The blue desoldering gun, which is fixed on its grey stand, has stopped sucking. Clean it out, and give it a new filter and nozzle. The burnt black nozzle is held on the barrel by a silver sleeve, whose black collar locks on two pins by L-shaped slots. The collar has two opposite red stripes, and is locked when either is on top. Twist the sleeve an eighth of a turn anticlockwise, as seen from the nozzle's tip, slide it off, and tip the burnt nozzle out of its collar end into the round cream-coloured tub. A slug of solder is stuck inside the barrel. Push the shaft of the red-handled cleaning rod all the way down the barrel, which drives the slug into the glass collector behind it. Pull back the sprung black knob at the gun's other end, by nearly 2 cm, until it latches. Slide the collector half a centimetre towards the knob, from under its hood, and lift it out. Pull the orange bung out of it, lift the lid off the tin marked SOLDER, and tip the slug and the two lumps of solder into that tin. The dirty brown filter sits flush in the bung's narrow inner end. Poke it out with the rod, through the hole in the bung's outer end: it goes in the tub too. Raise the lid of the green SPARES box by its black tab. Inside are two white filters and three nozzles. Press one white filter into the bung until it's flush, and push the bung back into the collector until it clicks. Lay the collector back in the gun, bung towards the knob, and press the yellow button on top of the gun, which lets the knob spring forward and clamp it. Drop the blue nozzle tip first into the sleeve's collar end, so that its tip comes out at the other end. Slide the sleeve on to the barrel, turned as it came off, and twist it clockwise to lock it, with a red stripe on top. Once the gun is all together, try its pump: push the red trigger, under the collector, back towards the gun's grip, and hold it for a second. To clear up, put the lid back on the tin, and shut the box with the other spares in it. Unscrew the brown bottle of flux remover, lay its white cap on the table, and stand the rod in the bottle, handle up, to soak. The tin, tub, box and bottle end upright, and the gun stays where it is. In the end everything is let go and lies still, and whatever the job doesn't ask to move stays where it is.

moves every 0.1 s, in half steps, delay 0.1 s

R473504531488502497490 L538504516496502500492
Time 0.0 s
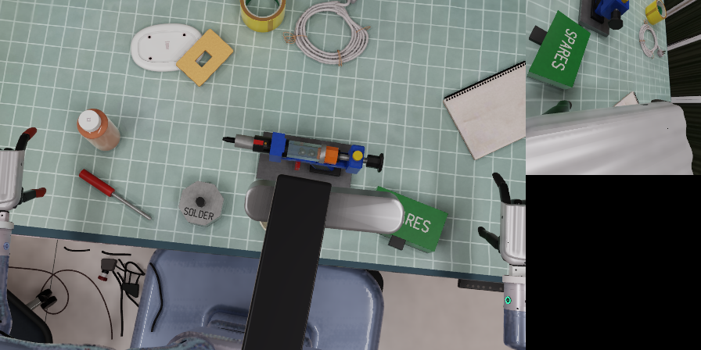C579 R605798292465571561509438577102e614735210 L394796314545576548496449586101e380728236

R447508564475504495489 L574508532492504503492
R428502576474504499486 L597506542490506501490
R431506570474504497490 L593506540490504499493
R426508562472504497485 L594506536490506499490
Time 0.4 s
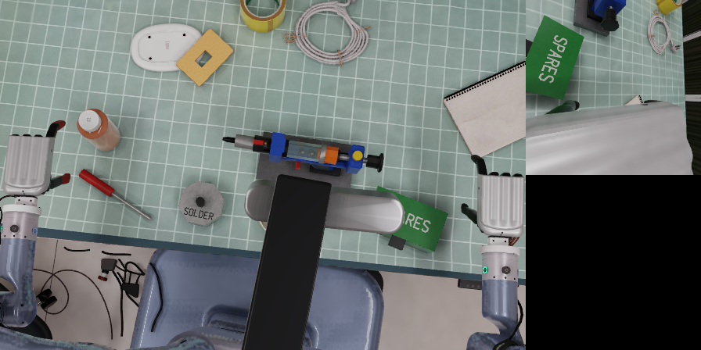C579 R595799303471582550510451586085e613729219 L408798320543580542500453588089e382728242

R422508557472504497490 L594510534490506499492
R418508545472504499487 L596510530490506499489
R420506537472506499490 L599508525490504499492
R418508523470506499494 L603508521488504499489
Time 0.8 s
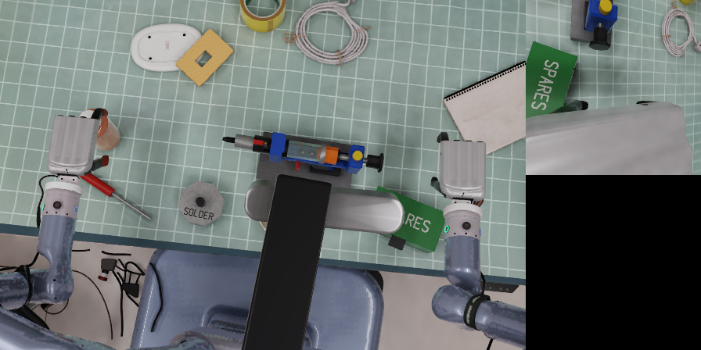C579 R581802314477592532511470595063e609725235 L427800327542584535504460591074e386730252

R417506515472504497500 L604508517488506499491
R422508504474504497500 L604510511490506499489
R425506498475504497500 L603510507490506499492
R435506495477504496500 L603508501488506499494
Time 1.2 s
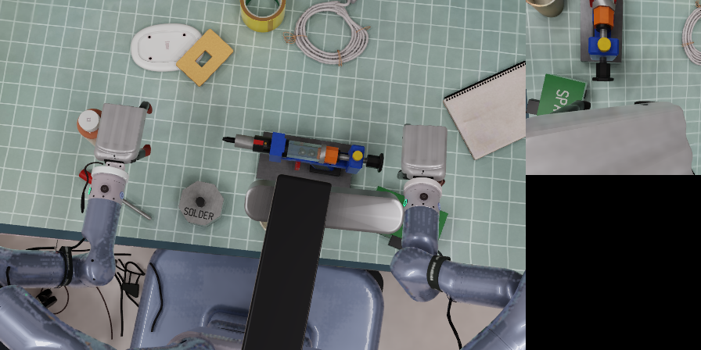C579 R566803316481597513515489598058e598720252 L447802330541587527508467594057e394734263

R445504496481504496500 L602508497488506501500
R472502497490502497500 L602508491488506501500
R488500501 L601508485490506501500
L595508484490504501500
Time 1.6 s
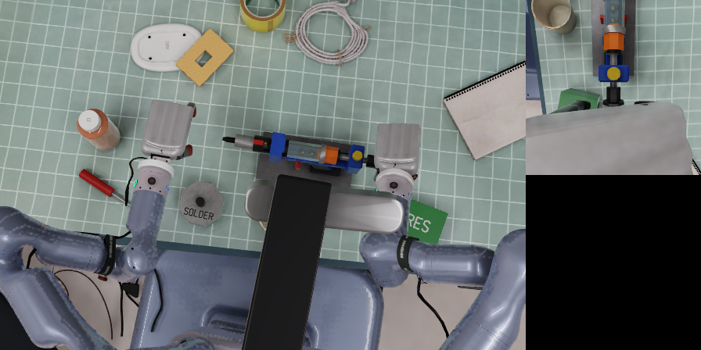C579 R557804315483599503516500599058e589718260 L468804329540590518513476596053e406739273

L587510483490504501500
L571506486492504501500
L559506488492502501500
L532504495
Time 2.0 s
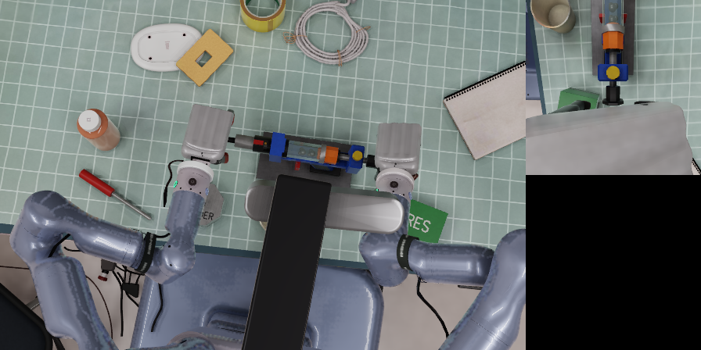C579 R557804315484599503516500599058e589718260 L485806326539592510516483597052e419743280

L510500499
hold
hold
hold
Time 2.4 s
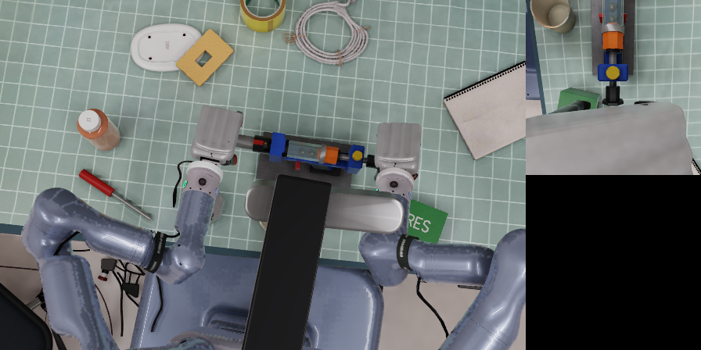C579 R557804315484599503516500599058e589718260 L487806325539592509516484597052e422744281

L504512504
L511524505
L516530500
L516530500
L514528500
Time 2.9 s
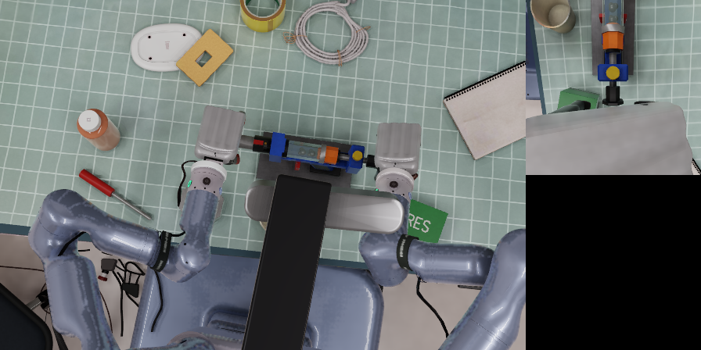C579 R557804315484599503516500599058e589718260 L488810327539592510515483597052e424746280

L512526501502502500500
L512522501
L510520501
L506510499500500498460
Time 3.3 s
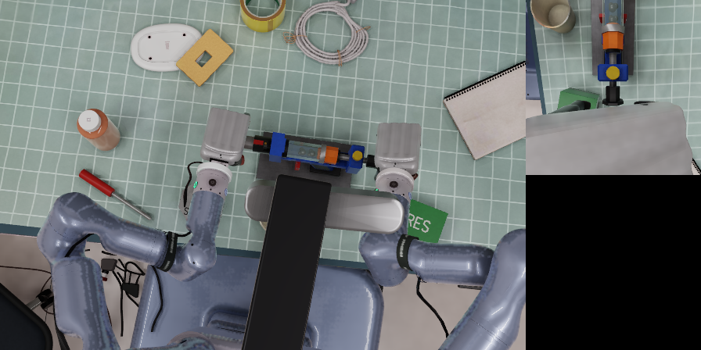C579 R557804315484599503516500599058e589718260 L490815327539592510516482597052e426749280

L504504498500500498460
L502500500500500500479
L502500500500500500479
L502500500500500500479
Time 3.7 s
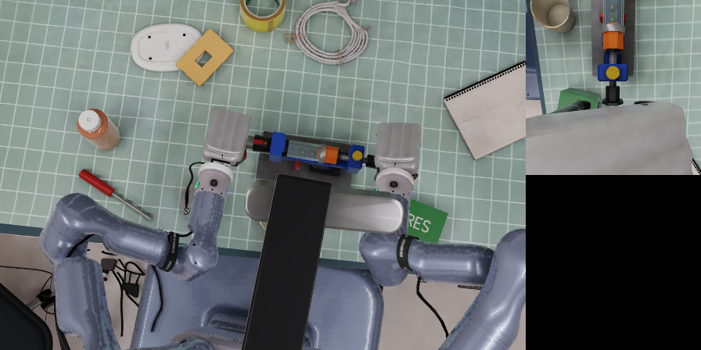C579 R557804315484599503516500599058e589718260 L491816327539591510516483597024e427750280

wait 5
L500500500488500501490
L500500500476500505490
L502500500470500503490
L502500500470500503490
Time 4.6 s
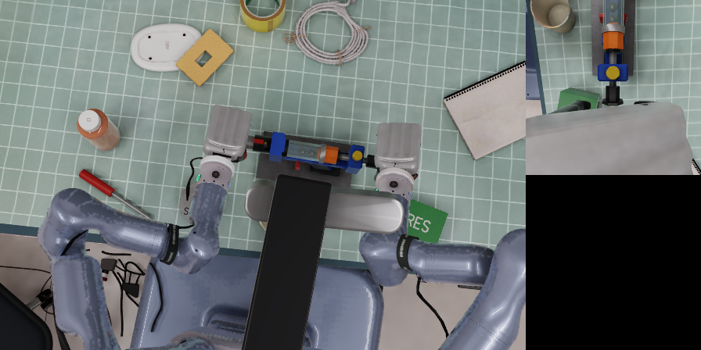C579 R557804315484599503516500599058e589718260 L491816327537593500516494599024e426745281

L500500500472500503490
L500500500472500503490
L500500500470500503490
L500500500470500503490
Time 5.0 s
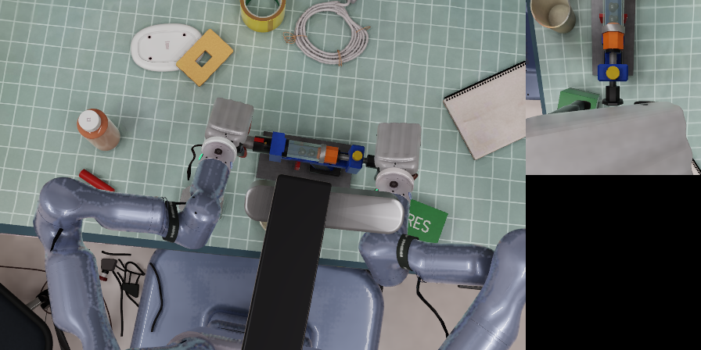C579 R557804315484599503516500599058e589718260 L491816327534592481516514598024e427736284

L502500500470498503490
L502500500470498503490
L502500500470498503490
L500500500470498503490
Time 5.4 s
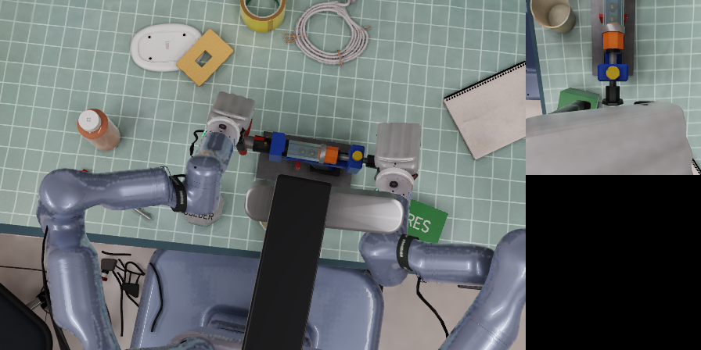C579 R557804315484599503516500599058e589718260 L491816328530587461516535592024e430728286

L502500498474496501490
L502500498476496501490
L502500498478498502490
L504502498480496502490
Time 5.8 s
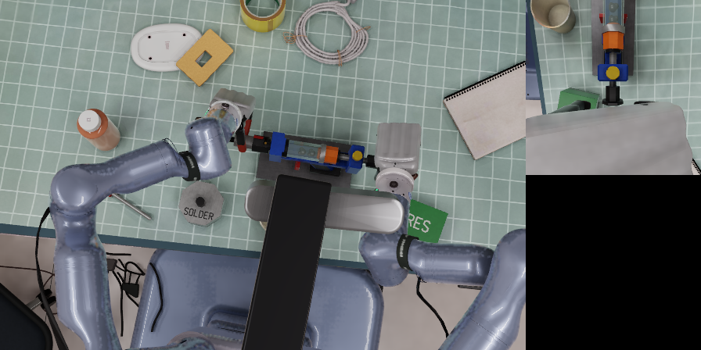C579 R557804315484599503516500599058e589718260 L491816328527580446515552584024e435726287

L504502498490496499490
hold
hold
hold
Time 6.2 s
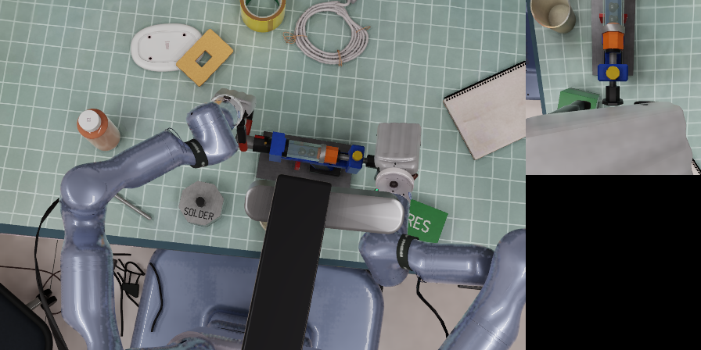C579 R557804315484599503516500599058e589718260 L491816328528577442513557581024e437727287

hold
L480500502
L460500504
L449500508
L451500507
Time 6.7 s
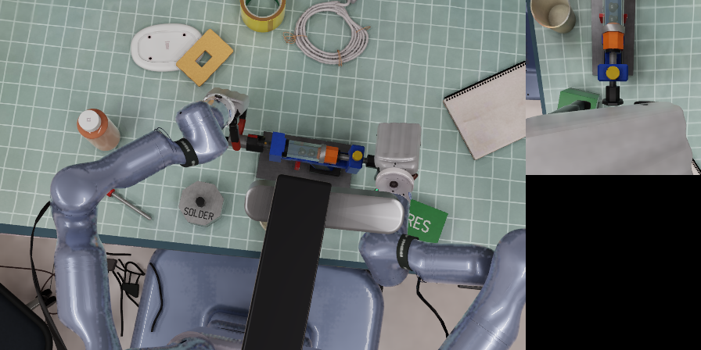C579 R557804315484599503516500599058e589718260 L486816328529576442514557581024e433726287

L452500507
L451500507
L459490490506512499490
L467478475514524497490
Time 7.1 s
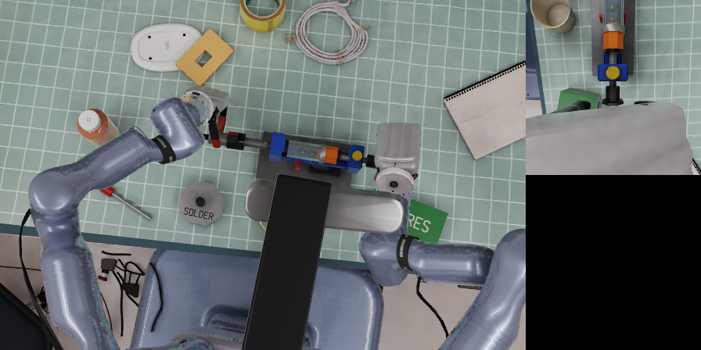C579 R557804315484599503516500599058e589718260 L477816329527576442515557581024e425726285

L486470459522538496490
L496468448528546495490
L518478442528548497490
L528486445524544499490
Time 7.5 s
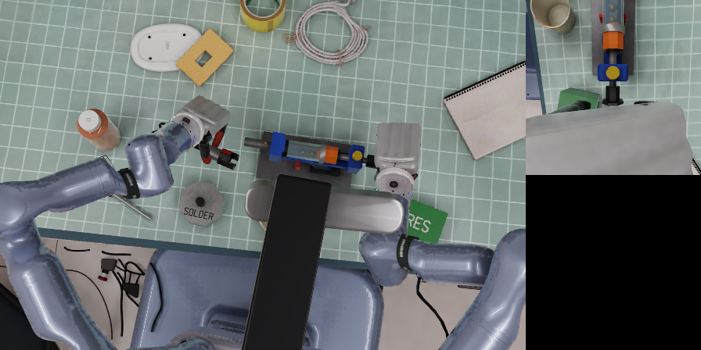C579 R557804315484599503516500599058e589718260 L476810318513586450542541581024e411722279

L542494445524542499490
L547502449526540497490
L553518454527536491490
L556530462529528487490
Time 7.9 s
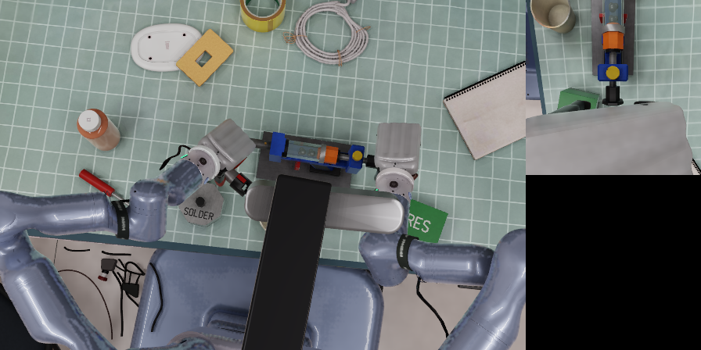C579 R557804315484599503516500599058e589718260 L485810309504593463563526573024e408728276

L552544474526518483490
L550552482522512478490
L541550491518508480490
L535544492514506482490
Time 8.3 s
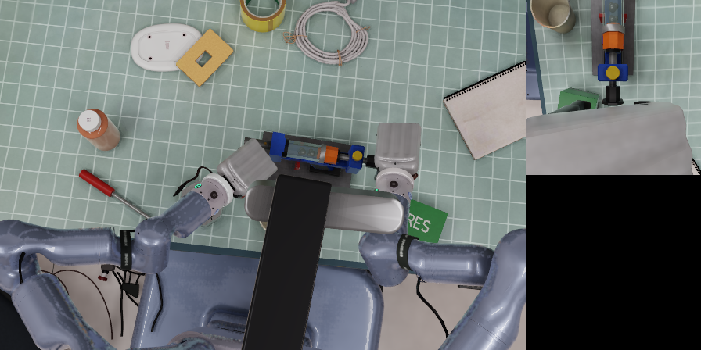C579 R557804315484599503516500599058e589718260 L495818305513597480574504567024e405749268

L520524496507502489490
L504510496
L500500502
hold
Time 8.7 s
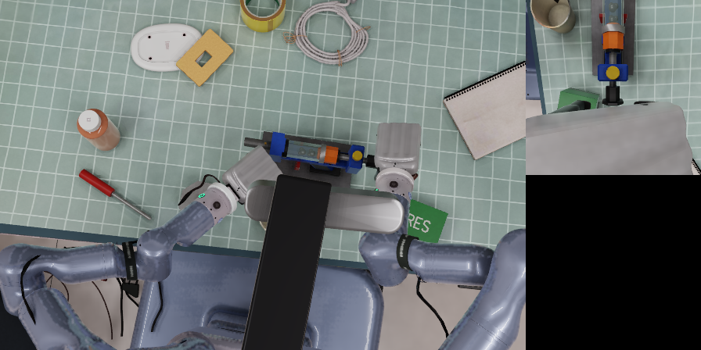C579 R557804315484599503516500599058e589718260 L499822304519597484575496566024e405759261

hold
L504496502513510513490
L508492503527520525490
L514490498531524529490
L512490499531522529490
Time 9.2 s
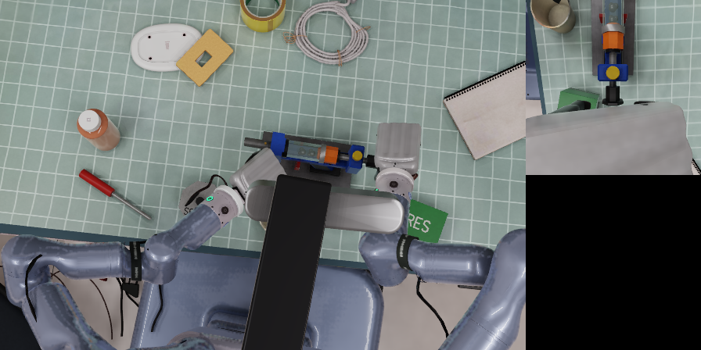C579 R557804315484599503516500599058e589718260 L500821305504600498583498556024e409757266

L514492497529522529490
L515492494529522529490
L515494494527520527490
L515494492525518525490
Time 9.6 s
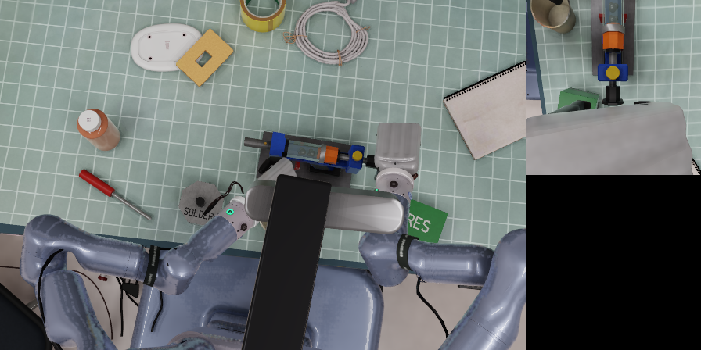C579 R557804315484599503516500599058e589718260 L503819305486597518589504545024e416756272

L511496493520516520490
L509498493518514516490
L504498498511508511490
hold
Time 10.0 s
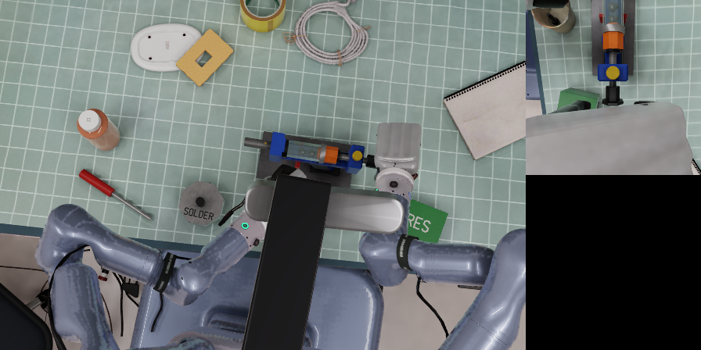C579 R557804315484599503516500599058e589718260 L505818303476591533593511536024e423755276

hold
hold
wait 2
L485492512506498483490
L472482523514498466490
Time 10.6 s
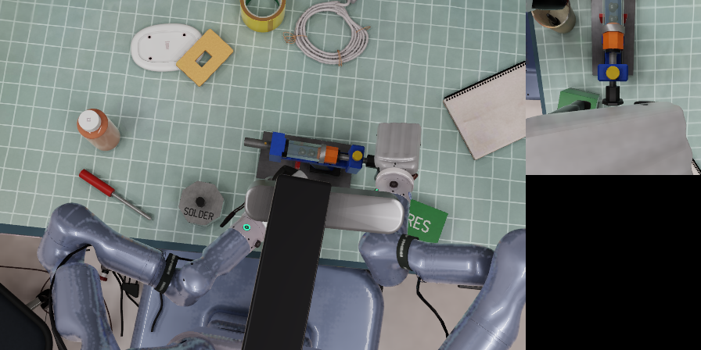C579 R557804315484599503516500599058e589718260 L505818304478591535593509536024e422755274

L459484529516498464490
L460488524515498468490
L454492523511496471490
L450496522507494471490
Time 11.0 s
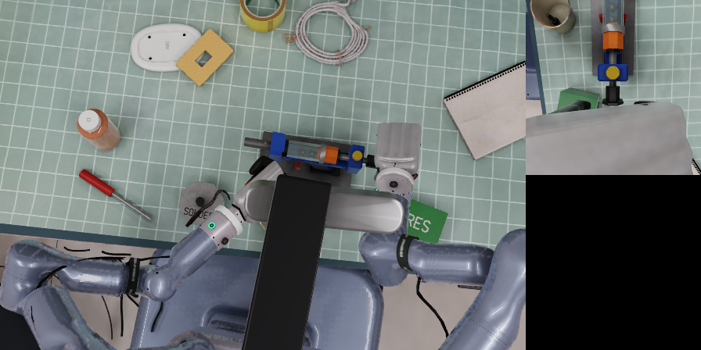C579 R557804315484599503516500599058e589718260 L498813309506590543589476538024e405760260

L434500525501490472490
L426502526493488471490
L411508530485482469490
L400514527478478468490
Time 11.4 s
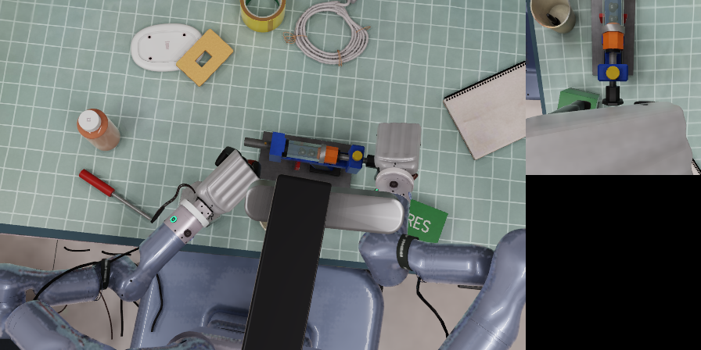C579 R557804315484599503516500599058e589718260 L486813313523589538578460547024e398759252

L400524527475472471490
L408530526471468475490
L422534521472464479490
L430532522474464485490
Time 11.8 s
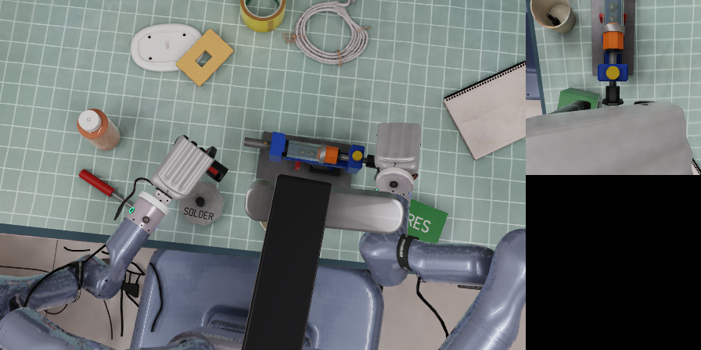C579 R557804315484599503516500599058e589718260 L465819319537589525553457573024e393756247

L442538518470460485490
L446540518468458485490
L451542515468458485490
L452542517470456487490
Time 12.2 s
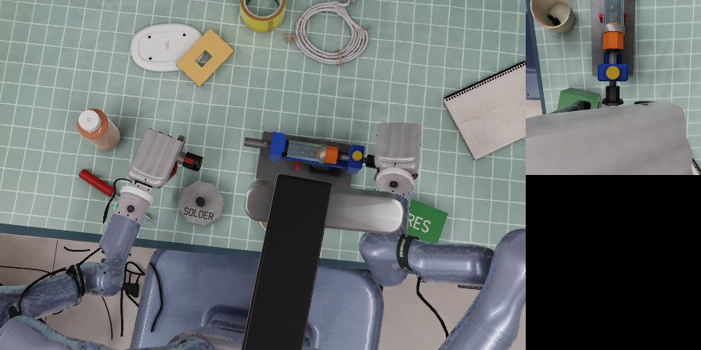C579 R557804315484599503516500599058e589718260 L454827322538591518529470591024e393758244

L469540511479468488490
L481538508487480491490
L490536505494490497490
L496534502
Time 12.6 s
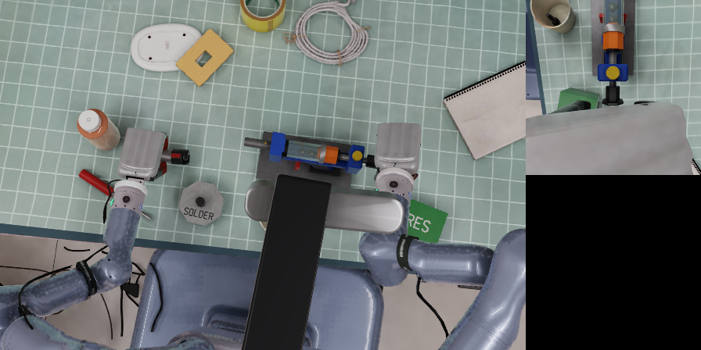C579 R557804315484599503516500599058e589718260 L448836324541590513508482598024e395761244

L502530502
L502526500
L502514500
L502504500
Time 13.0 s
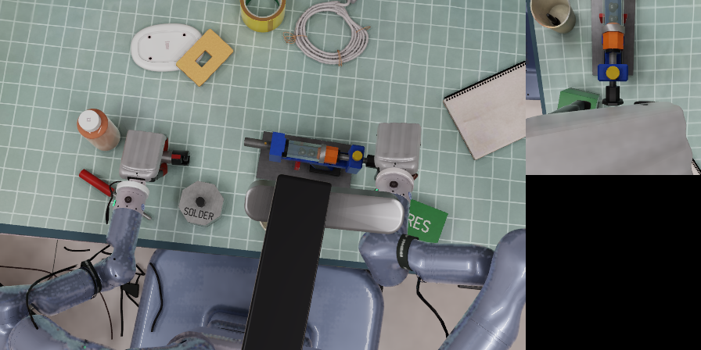C579 R557804315484599503516500599058e589718260 L447841324541590513507482598024e398764244

hold
hold
L502500500500500500525
L500498498500500500525
L500498498500500500516
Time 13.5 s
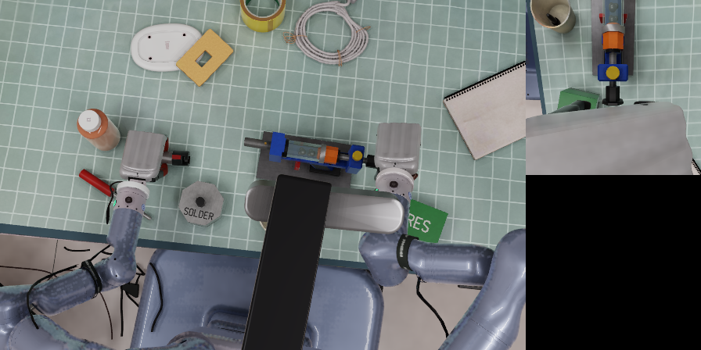C579 R557804315484599503516500599058e589718260 L448841324541590513507482598031e398765244

L498500500500500500505
hold
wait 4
L487476493
L477452488500502502500
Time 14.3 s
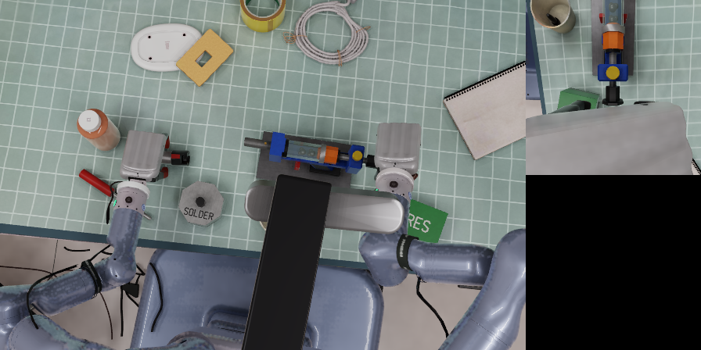C579 R557804315484599503516500599058e589718260 L448840324541590513508482598039e397763244

L465454474501510508500
L459464458500518514500
L448476447496526521496
L440480448497532525500
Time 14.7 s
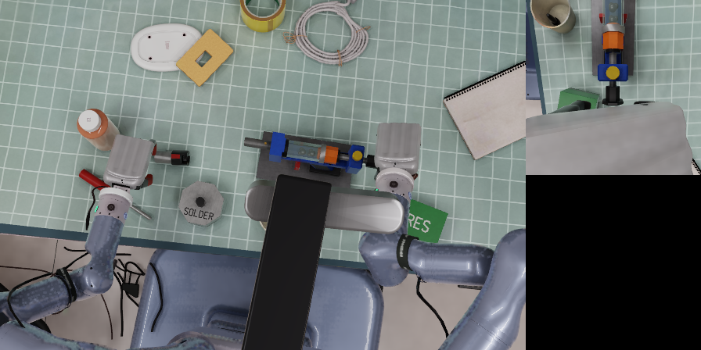C579 R557804315484599503516500599058e589718260 L439831316534594508521484596039e388750241

L427486460495530529500
L422488470493528529500
L426496482495528525500
L428506490497528525500
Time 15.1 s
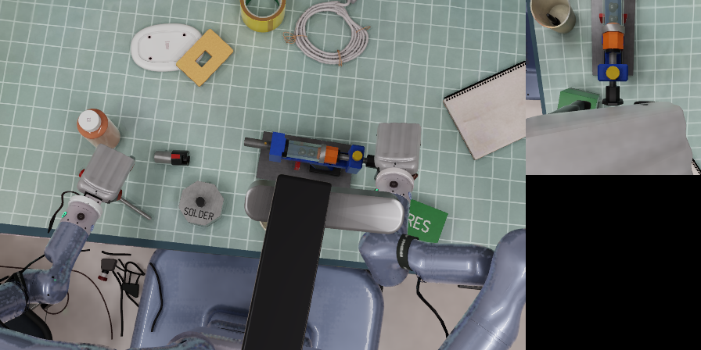C579 R557804315484599503516500599058e589718260 L425829310519598499543493590039e382736240

L437516495498524520500
L448520502500520516500
L472512503501512510500
L492502503
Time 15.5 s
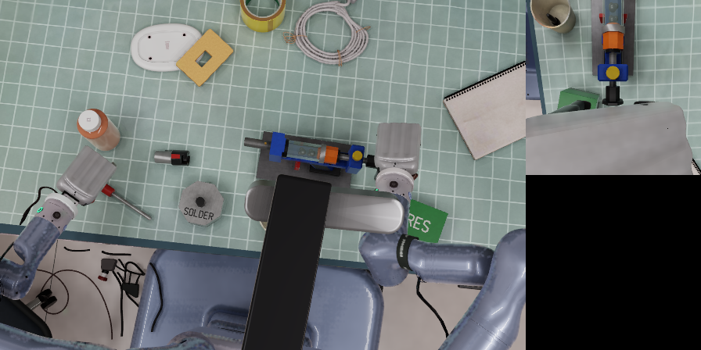C579 R557804315484599503516500599058e589718260 L415832309508600495554500584039e382731242

L504498502
hold
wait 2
L502512502
L504526500
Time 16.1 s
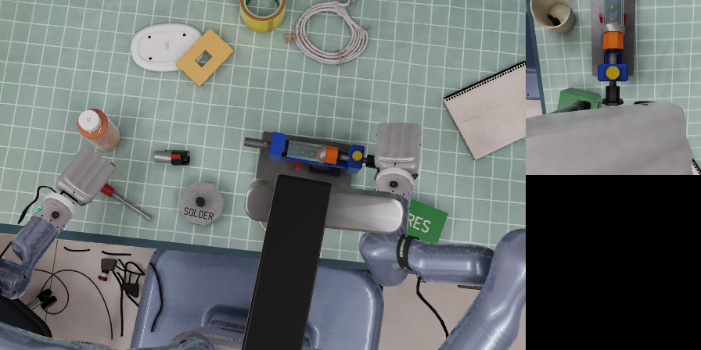C579 R557804315484599503516500599058e589718260 L415832309507600496555500584039e382731243

L504534498500500500495
L506534497500500500495
L504530498
L504528498
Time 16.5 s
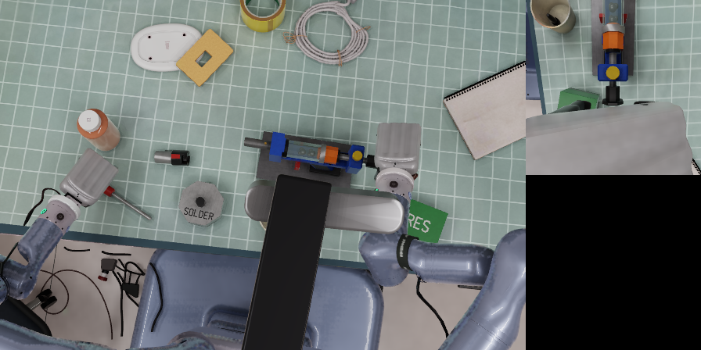C579 R557804315484599503516500599058e589718260 L415839309507600496555500584036e383737243

L504524500
L504520500
L504510500500500498466
L502504500500500500466
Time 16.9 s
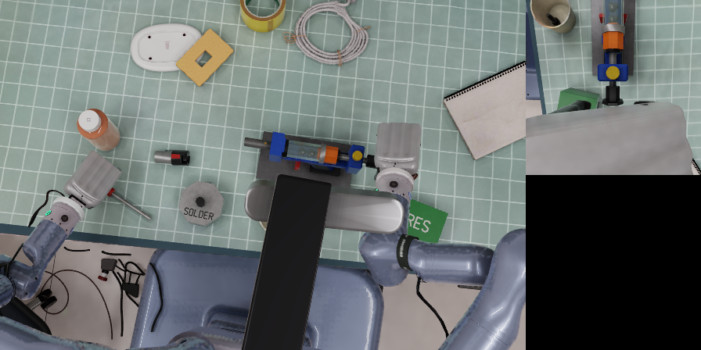C579 R557804315484599503516500599058e589718260 L416843309507600496555499584027e385741244

L500502500500500500485
L502502500500500500485
L500500500500500500484
hold
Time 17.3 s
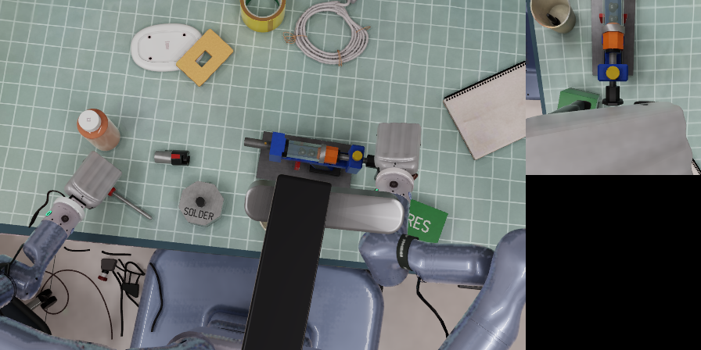C579 R557804315484599503516500599058e589718260 L416843309507600496555499584018e385741244

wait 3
L504470500
L506440499
L528428499500496500490
L550432495
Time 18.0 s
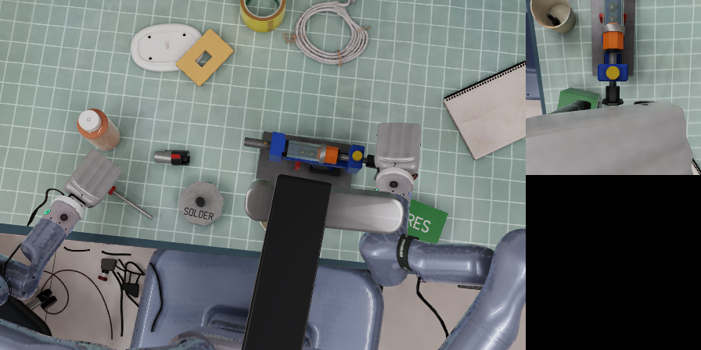C579 R557804315484599503516500599057e589718260 L418836308506600496555500584018e383735243

L575442504497492494490
L575452520497486494490
L579462538495480490490
L578466554497476488490
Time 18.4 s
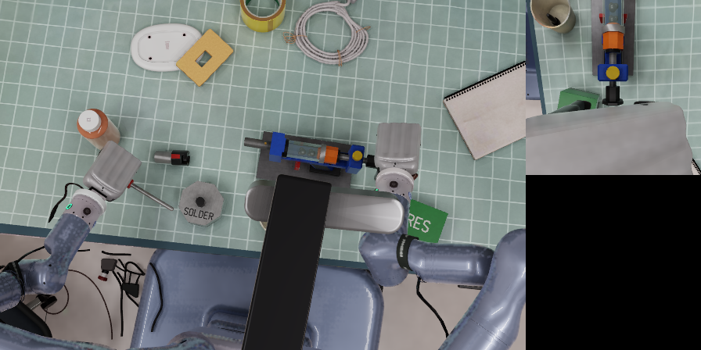C579 R557804315484599503516500599057e589718260 L431825311506600495549501587018e383731245

L577470562497476490490
L575474560497476492490
L577476560500474498490
L576478556502472504490
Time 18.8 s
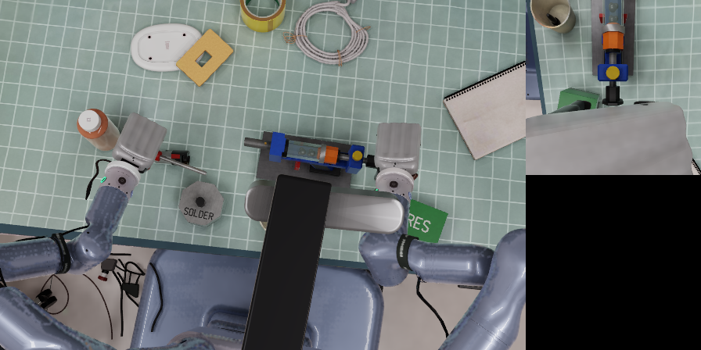C579 R557804315484599503516500599057e589718260 L446819324512599495533501595018e393732263

L571482545503476506490
L556488536501478506490
L530494521500488504490
L511498507
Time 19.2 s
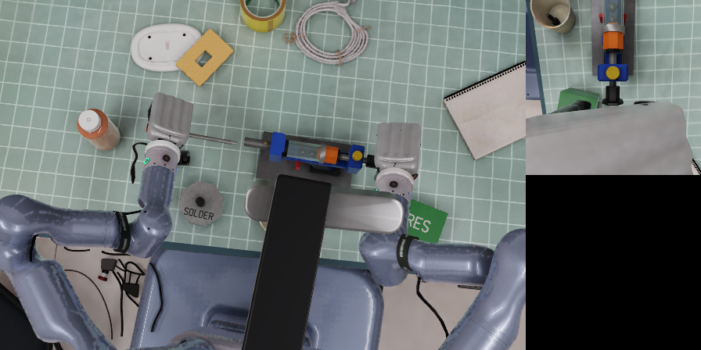C579 R557804315484599503516500599057e589718260 L458816332509600498517501598019e410736277

L494502501
hold
hold
L504500498
L510500497
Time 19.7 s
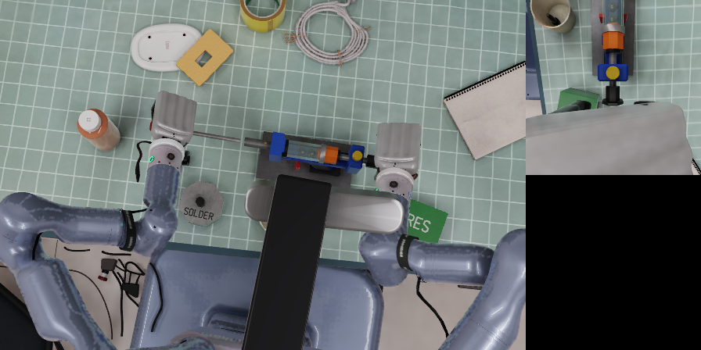C579 R557804315484599503516500599057e589718260 L459816332508600498516501599019e411736278

L510500499
L510500499500498498490
L512500499
L512498499
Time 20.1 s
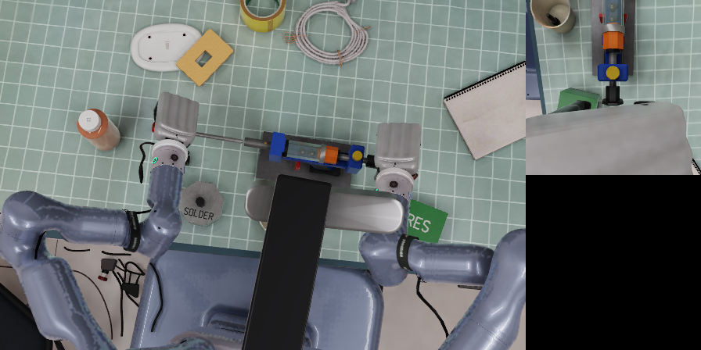C579 R557804315484599503516500599057e589718260 L461816332508600498516501599019e413737279

L510498499
L510498499
L512500499
L510500499
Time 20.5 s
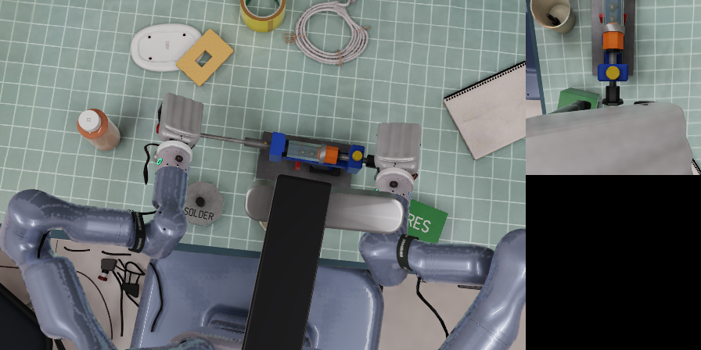C579 R557804315484599503516500599057e589718260 L463816331509600498516501599019e414738279

L506498499
hold
hold
hold
